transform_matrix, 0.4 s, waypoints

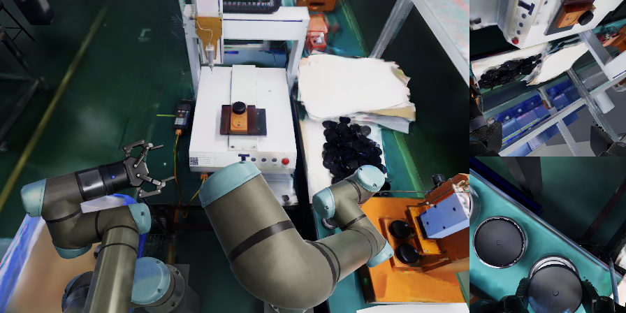R 244 -393 51, 0 0 -100, 82 57 0, 55. L 277 159 370, 52 -81 -26, 79 33 52, 87. Camera -107 -27 993, 54 0 -84, 2 -100 1
right matrix: -0.570 0.822 0.001 0.244 0.822 0.570 0.005 -0.393 0.004 0.003 -1.000 0.051; gripper: 0.055
left matrix: 0.331 0.789 0.518 0.277 0.476 0.334 -0.813 0.159 -0.815 0.516 -0.265 0.370; gripper: 0.087

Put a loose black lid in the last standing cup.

right matrix: -0.572 0.820 0.001 0.244 0.820 0.572 0.004 -0.393 0.003 0.003 -1.000 0.035; gripper: 0.014
left matrix: 0.332 0.788 0.518 0.277 0.477 0.334 -0.813 0.159 -0.814 0.517 -0.265 0.370; gripper: 0.088
